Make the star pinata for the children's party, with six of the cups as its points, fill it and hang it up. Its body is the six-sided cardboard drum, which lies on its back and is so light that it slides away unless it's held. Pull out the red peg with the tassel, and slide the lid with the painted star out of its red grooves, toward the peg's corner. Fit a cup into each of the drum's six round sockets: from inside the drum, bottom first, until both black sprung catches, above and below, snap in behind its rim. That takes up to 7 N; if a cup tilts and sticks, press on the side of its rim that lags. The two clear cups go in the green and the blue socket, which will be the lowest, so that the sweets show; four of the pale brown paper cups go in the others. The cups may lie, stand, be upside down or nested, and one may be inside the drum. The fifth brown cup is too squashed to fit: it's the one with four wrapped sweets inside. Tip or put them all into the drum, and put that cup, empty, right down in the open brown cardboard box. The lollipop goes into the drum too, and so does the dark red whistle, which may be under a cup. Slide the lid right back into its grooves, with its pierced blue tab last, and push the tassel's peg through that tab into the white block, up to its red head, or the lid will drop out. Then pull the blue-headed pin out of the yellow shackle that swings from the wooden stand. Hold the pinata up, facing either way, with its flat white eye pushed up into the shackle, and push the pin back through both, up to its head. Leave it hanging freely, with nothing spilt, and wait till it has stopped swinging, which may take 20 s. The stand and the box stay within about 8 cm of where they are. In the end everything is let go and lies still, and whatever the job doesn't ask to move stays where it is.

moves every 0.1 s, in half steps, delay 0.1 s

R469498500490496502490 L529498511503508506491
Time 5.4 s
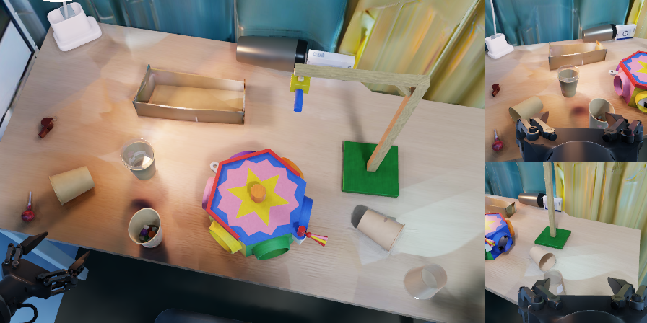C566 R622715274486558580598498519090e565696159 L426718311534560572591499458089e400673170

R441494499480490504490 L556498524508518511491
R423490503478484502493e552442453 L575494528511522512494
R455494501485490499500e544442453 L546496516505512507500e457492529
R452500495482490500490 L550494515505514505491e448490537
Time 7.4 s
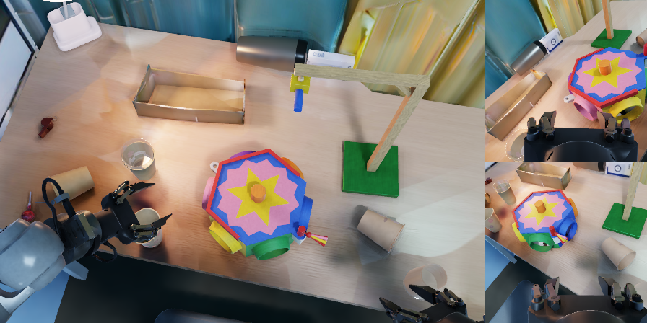C566 R569716285467580550592514537063e621624165 L467720332555564554547529417066e366670229

R452524538516504501483 L520516520497520507500
R440532536516504501488 L518518531498522509500
R453524519509500502500 L512512522499514504500e500490551
R453524519509498502492 L508512521499514504500e503492546
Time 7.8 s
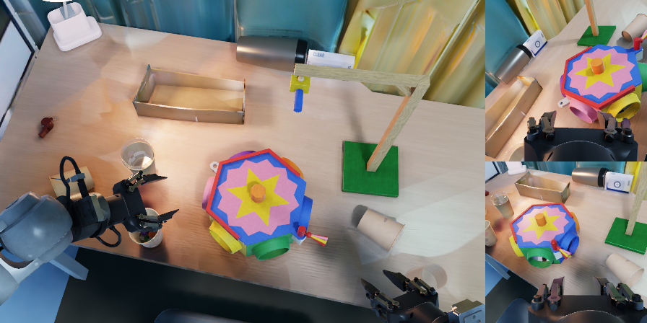C566 R561720293469574560593511535046e627625176 L471723336559568545534530411066e366669241

R457526539516504501492 L514518520495520507500
R444536537516502501494 L514518530495522507500
R455530519508500500500 L510512522497514505500
R453530521511500502500 L507514523497514505500
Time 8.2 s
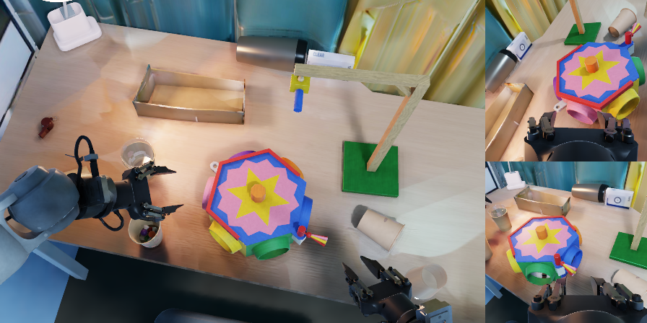C566 R553724301471566569594507533038e632629193 L474726339561571535520529406066e368670251

R452528538516504501500 L512518522495520505500
R442540536516502501500 L510518531495520507500
R451528522511498502500 L506512521497512505500
R453532519508498500500 L506514521497514505482
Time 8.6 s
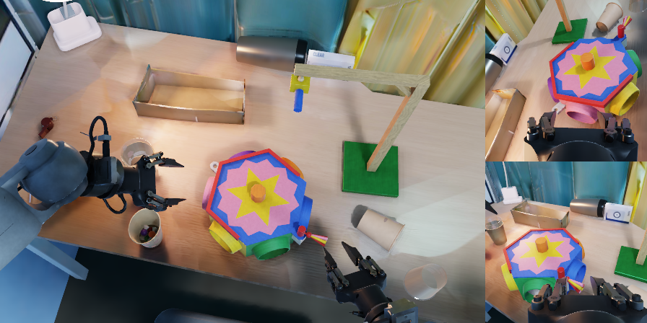C566 R546728309474557578595503530038e634636215 L476729343562575524506526404066e373673260

R454528537516504501500 L510520520495520505482
R439536541518502500500 L512520528495522505487
R452528524512498500500 L504514522497514505500
R471516506 L507518527495518507500
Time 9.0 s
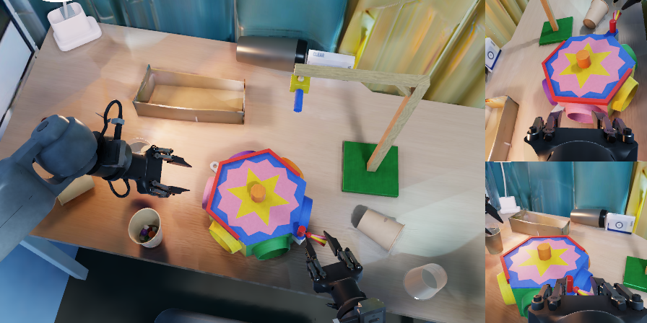C566 R539733317476547585596500527038e630646232 L478732347562577513492523403048e379675269

R492504502 L512528532492530510500
L517532544490534510494
L513534546490534512494
L513532546492532512500
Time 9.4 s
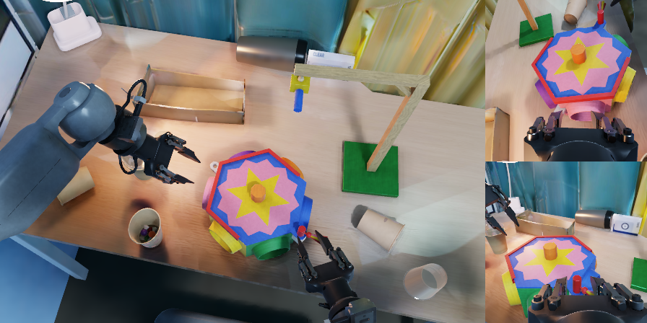C566 R536734317475547585596500529038e629648236 L482738353558581495469517407045e391676282

L513532546490532512500e580468588
L508532541490530510500e580458584
L503528538492524510500
L499524529494518509500
